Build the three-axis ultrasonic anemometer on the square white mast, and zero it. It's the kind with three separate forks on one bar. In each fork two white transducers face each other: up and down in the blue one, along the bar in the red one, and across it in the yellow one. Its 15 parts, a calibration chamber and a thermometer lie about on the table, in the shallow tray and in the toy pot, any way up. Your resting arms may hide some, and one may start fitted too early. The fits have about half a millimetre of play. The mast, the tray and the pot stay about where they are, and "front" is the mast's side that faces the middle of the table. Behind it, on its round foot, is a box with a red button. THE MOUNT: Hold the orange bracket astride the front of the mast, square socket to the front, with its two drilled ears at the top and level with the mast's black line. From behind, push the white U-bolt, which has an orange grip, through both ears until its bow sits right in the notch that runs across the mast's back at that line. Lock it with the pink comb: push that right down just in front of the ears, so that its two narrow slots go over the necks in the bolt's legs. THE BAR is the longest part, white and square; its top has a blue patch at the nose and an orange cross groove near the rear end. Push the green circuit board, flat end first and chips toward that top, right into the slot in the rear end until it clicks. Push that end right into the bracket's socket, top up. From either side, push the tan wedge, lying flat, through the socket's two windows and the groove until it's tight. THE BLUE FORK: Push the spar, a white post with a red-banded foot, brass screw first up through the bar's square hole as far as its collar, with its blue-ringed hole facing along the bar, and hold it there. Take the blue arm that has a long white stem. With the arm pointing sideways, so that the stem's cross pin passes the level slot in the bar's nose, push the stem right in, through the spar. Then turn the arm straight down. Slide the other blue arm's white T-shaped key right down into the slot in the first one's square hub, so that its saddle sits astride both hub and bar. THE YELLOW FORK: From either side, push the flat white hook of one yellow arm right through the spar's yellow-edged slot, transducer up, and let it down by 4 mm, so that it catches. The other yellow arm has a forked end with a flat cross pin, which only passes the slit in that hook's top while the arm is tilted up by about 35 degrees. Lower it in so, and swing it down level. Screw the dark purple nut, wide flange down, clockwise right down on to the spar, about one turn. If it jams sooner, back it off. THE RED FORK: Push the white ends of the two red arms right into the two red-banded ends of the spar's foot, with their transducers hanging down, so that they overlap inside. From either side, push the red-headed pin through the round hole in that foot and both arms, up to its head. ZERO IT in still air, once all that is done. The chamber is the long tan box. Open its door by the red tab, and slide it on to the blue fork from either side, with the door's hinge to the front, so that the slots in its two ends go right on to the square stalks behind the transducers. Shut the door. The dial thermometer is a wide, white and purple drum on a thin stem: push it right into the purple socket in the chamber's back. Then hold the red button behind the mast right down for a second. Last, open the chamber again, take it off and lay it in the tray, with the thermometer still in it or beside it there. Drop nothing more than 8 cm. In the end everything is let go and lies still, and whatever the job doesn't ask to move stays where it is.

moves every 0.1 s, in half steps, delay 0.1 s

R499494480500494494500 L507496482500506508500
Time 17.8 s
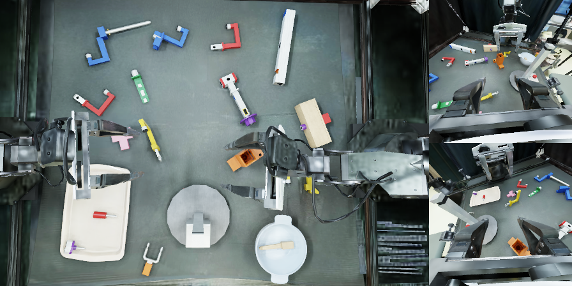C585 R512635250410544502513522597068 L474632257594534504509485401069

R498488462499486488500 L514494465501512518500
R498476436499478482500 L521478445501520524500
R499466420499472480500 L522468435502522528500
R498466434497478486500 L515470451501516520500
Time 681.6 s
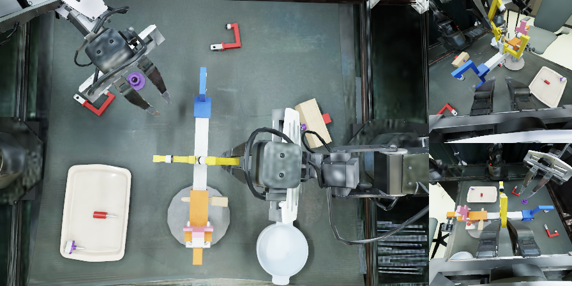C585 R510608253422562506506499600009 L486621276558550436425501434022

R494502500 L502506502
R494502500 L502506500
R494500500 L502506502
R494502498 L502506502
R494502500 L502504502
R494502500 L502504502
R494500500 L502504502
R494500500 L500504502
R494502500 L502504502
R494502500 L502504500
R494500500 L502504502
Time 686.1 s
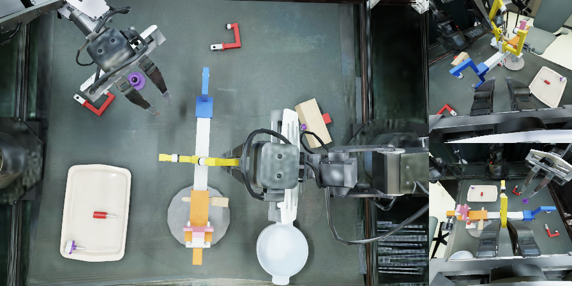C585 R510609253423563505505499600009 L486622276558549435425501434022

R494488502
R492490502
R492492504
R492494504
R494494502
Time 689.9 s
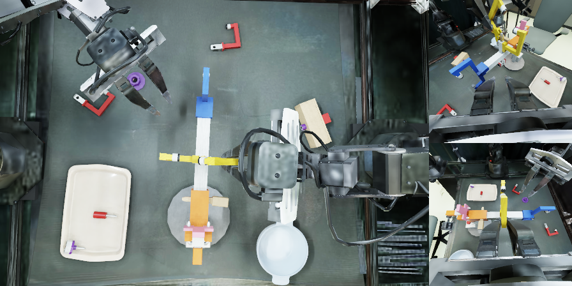C585 R510609253424564505506498600009 L486622276558549435425501434022

R492488504
R492488504
R492488504
R492488504
R492488504
R494488504
R492488504
R492488504
R492488504
R494488504
R494488504
R492486502
R492488504
R492486504
R492482504
R492482504
R492480502
R490480505
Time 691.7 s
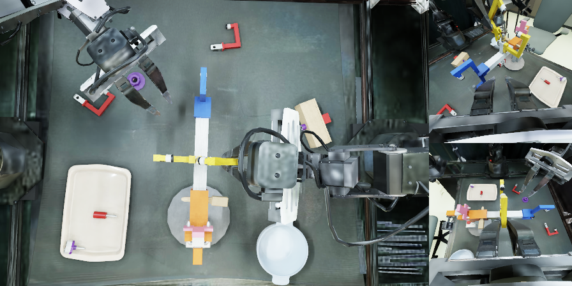C585 R510609253424565505506499600009 L486622276558549435425501434022

R492482504
R492484504
R492486504
R492486504
R492484504
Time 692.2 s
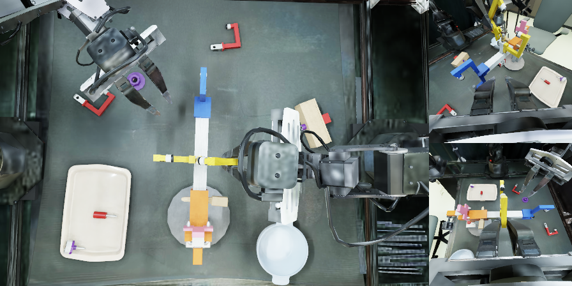C585 R510608253424565505506499600009 L486622276558549435425501434022

R492488502
R496492502
R498496502
R498498502
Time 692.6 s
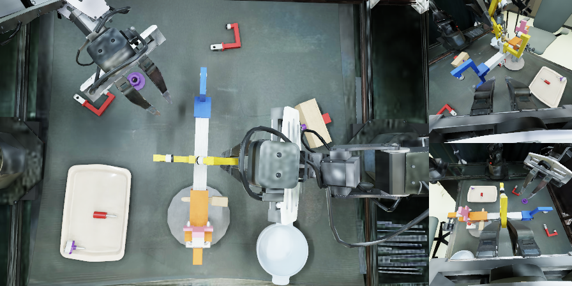C585 R509607253423563505506499600009 L486622276558549435425501434022

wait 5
R498498504
R498498506
R498502504
R498506502
R498508502
R500508500
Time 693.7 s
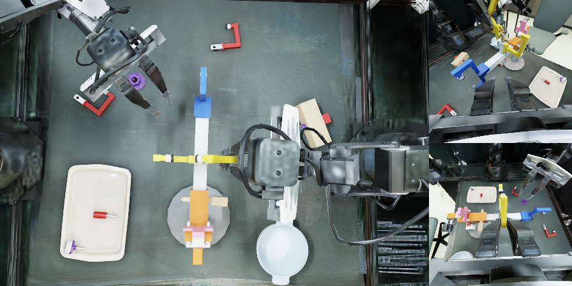C585 R509606254422563506506498600009 L486622276558549435425501434022

R502508500
R502508500
R502510500
R502510500
R504510500
R504508500
R502510500
R504508500
R504510500
R504510500
R504510500
R504508500
R504508500
R504510500
R504510500
R504508500
R504512500
R504514500
R504514500
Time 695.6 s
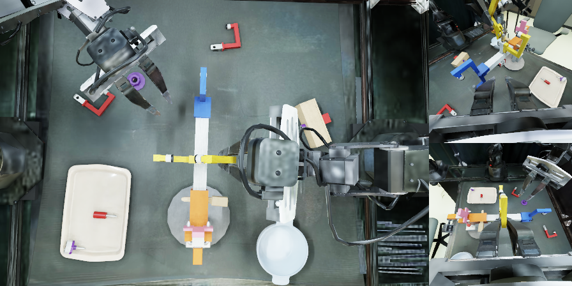C585 R509606254422562505506499600009 L486622276558549435425501434022

R506518500
R506520500
R506520500
R504518500
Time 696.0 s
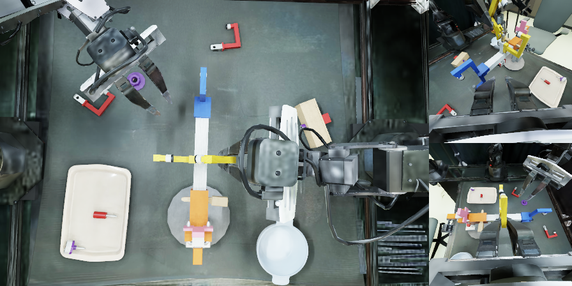C585 R509607254422562505506498600009 L486622276558549435425501434022

R504520500
R506520500
R506520500
R506518500
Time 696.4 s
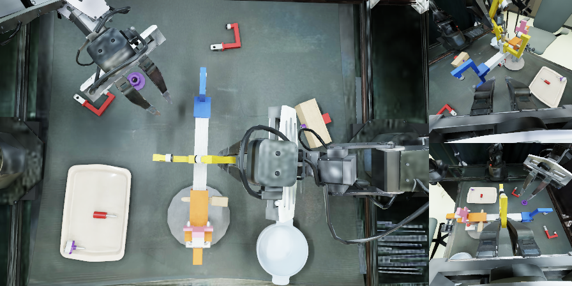C585 R509608254422562505505498600009 L486622276558549435425501434022

R506518500
R506514500
R504514500
R506514500
R504516500
R504516500
R506514500
R504512500
R506512500
R504512500
R506514500
R506514500
R506512500
R506512500
R506512500
R506514500
R506512500
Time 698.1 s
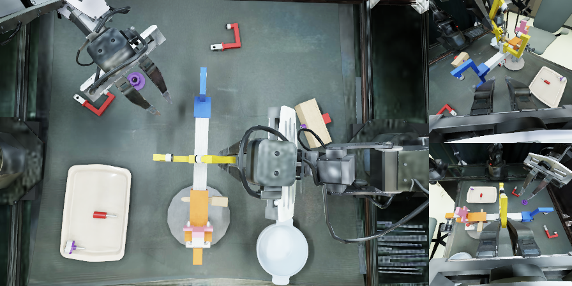C585 R509609254422562505505498600009 L486622276558549435425501434022

R504508500
R504508500
R504508500
R504508500
R504506500
R502508500
R502508500
R504508500
R504508500
R502508500
R504508500
R504508498
R504508498
R506508496
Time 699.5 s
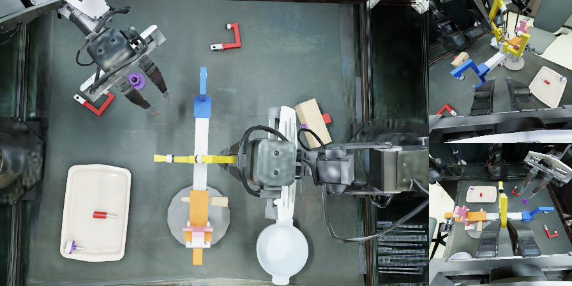C585 R509609254422562506506498600009 L486622276558549435425501434022

R506510494
R506510494
R506506496
R506508494
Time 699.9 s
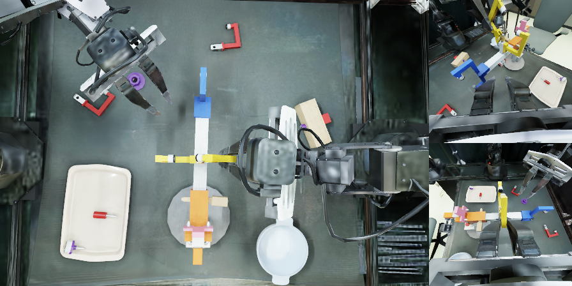C585 R509609254422562506506498600009 L486622276558549435425501434022

R506510494
R506510496
R506512496
R506514496
R506516496
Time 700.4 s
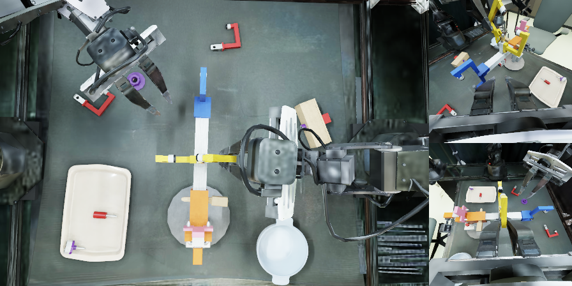C585 R509609254422562506507498600009 L486622276558549435425501434022

R506514496
R506514496
R506516496
R506514496
R506516498
R506514496
R506514496
R506514496
R506516498
R506514498
R506514496
R504514496
R506516496
R506514496
R506516498
R506512498
R506516496
R506516496
R506514496
R506508496
R506504496
R506498496
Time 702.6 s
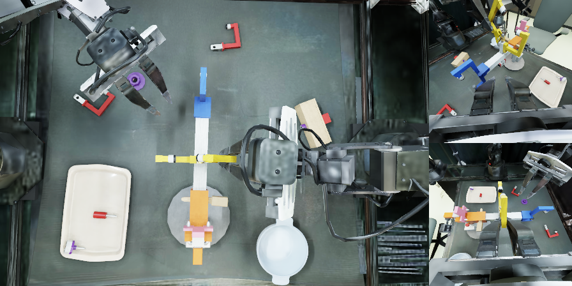C585 R509609254422562506506498600009 L486622276558549435425501434022

R506494498
R506492496
R506490496
R506492498
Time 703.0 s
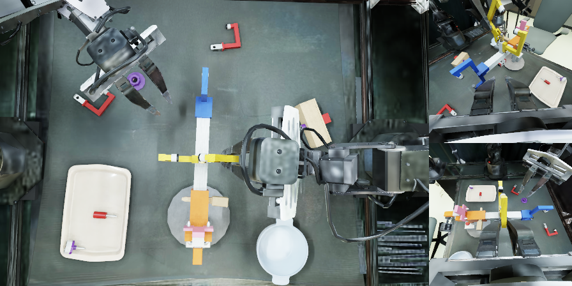C585 R510609254423563506507499600009 L486622276558549435425501434022

R506492496
R504496496
R502498496
R500498494
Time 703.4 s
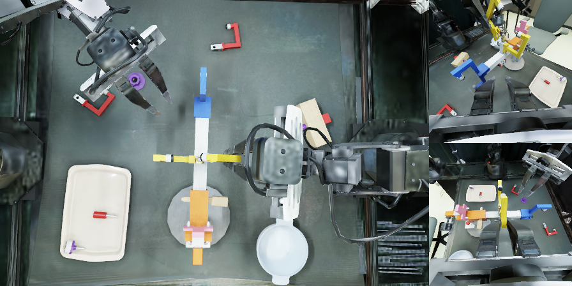C585 R511608254423563506507499600009 L486622276558549435425501434022

R502498494
R502498494
R502500494
R502498496
R502498494
R502500496
R502498494
R502498494
R502500496
R502500496
R502498496
R502498494
R502498496
R502500496
R502500494
R502500496
hold
R502500496500500500491
R502500496498500500491
R502502492
R502502494
R502500494
R502500496
R502502494
R502500494
R502500496
R502498496
R502500494
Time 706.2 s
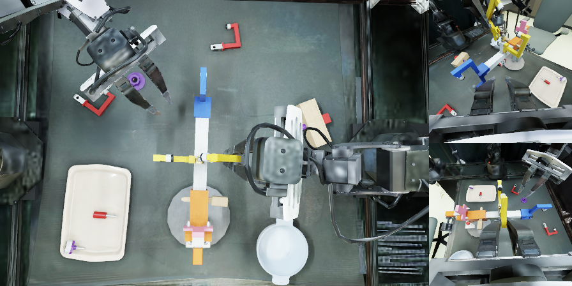C585 R511608254423563506507499600009 L486622276558549435425501434022

R502500494
R502500496
R502502494
R502500494
R502500494
R502500496
R502500494
R501500490
R501500488
R501502488
R503502488
R502502496
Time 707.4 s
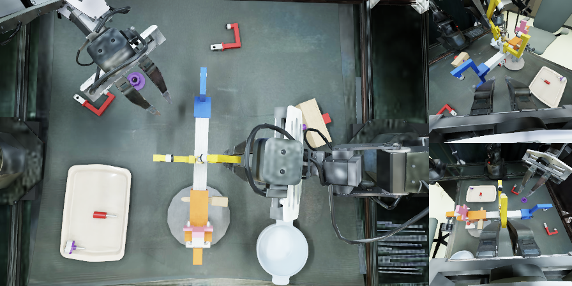C585 R511608254423563506507499600009 L486622276558549435425501434022

R502500502
R502504504
R502506504
R502504496
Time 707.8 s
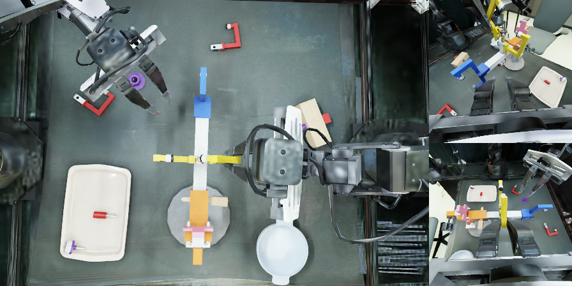C585 R511608254423563505507499600009 L486622276558549435425501434022

R503508490
R503510488
R503510488
R504512496
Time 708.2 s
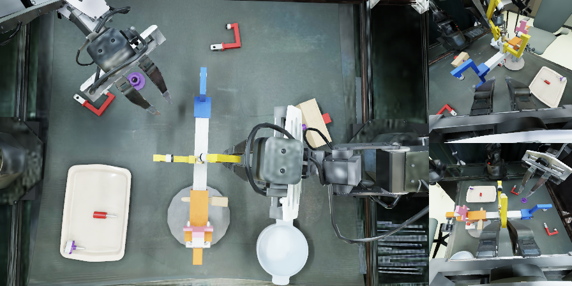C585 R511608254422563506508499600009 L486622276558549435425501434022

R504512502
R502512502
R504512504
R502512498
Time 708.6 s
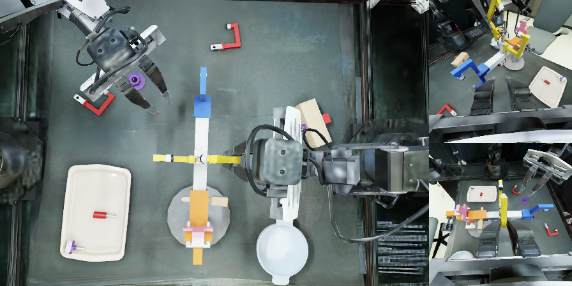C585 R511609254422562505507499600009 L486622276558549435425501434022

R503512490
R503512490
R504514492
R502514496
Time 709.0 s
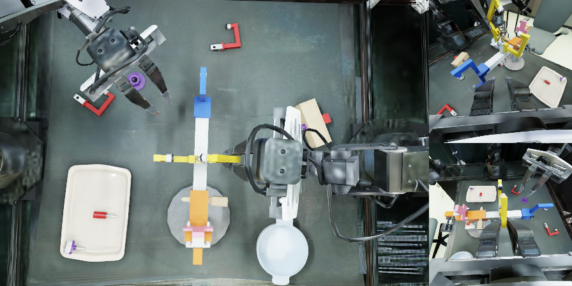C585 R511609254422562506507499600009 L486622276558549435425501434022

R502514500
R504516500
R504514496
R502512498
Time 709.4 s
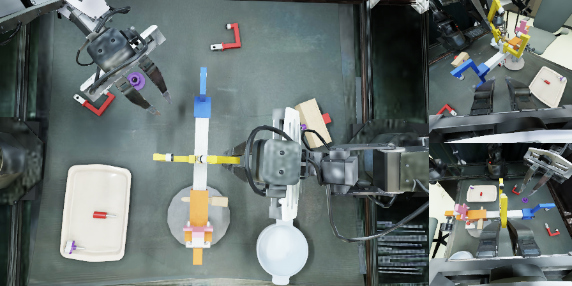C585 R511610254422562505507499600009 L486622276558549435425501434022

R502510498
R502508496
R504510496
R504510498
R502508496
R504510498
R504508496
R504510498
R504510496
R504510496
R502508496
R504510496
R502508498
R504508498
R504510496
R504510498
R502510496
R502512494
R500510498
R498510500
R498510498
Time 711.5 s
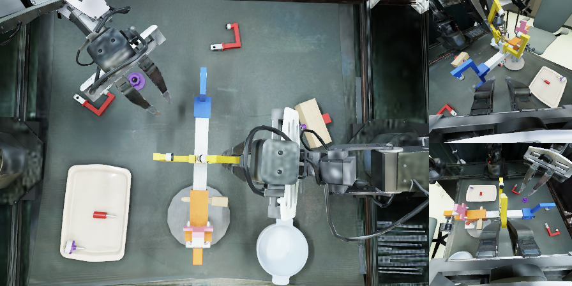C585 R510611254422563506507499600009 L486622276558549435425501434022

R498510496
R498508496
R498506498
R498506498
